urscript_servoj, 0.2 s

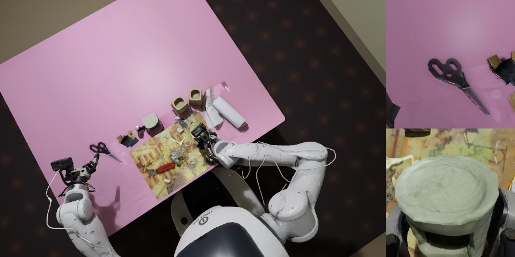R joints -63 -34 31 -119 -29 43 32, 381 -162 68, 60 21 -77, 21 -97 -11, 74. L joints 69 -56 -90 -97 48 -11 -51, 565 335 232, 80 -25 -54, -28 -96 3, 120. Camera 316 -76 1202, 11 -7 -99, -53 -85 0
servoj([-1.0965, -0.5957, 0.5408, -2.0832, -0.5131, 0.7541, 0.5651]) # right
rq_move(98) # right
servoj([1.2050, -0.9689, -1.5630, -1.6931, 0.8357, -0.1940, -0.8942]) # left
rq_move(0) # left

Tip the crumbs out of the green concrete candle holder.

servoj([-1.3498, -0.4949, 0.5368, -2.1381, -0.5841, 0.6786, 0.1368]) # right
rq_move(185) # right
